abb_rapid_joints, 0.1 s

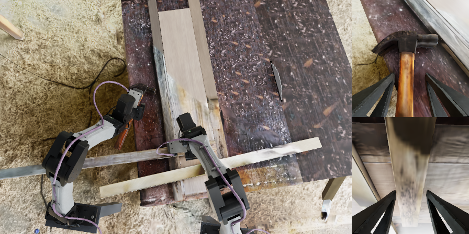R joints 29 118 79 -51 0 -78, 326 -127 34, 1 0 -100, 96 30 0, 58. L joints -21 126 71 7 -6 -6, 499 140 18, 66 -15 -74, -22 -98 0, 57. Camera 137 -98 1137, 28 5 -96, 14 -99 -1
T_ROB_R: MoveAbsJ [29.4,118.2,79.4,-51.1,0.4,-77.7], vmax, fine, tool0;
T_ROB_R: g_MoveTo 58.3;
T_ROB_L: MoveAbsJ [-20.7,125.9,70.8,7.4,-5.5,-5.9], vmax, fine, tool0;
T_ROB_L: g_MoveTo 56.8;

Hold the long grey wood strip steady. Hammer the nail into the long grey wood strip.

T_ROB_R: MoveAbsJ [29.3,118.1,78.3,-50.1,0.3,-76.9], vmax, fine, tool0;
T_ROB_R: g_MoveTo 58.1;
T_ROB_L: MoveAbsJ [-19.9,126.0,70.6,7.8,-4.4,-4.9], vmax, fine, tool0;
T_ROB_L: g_MoveTo 55.5;
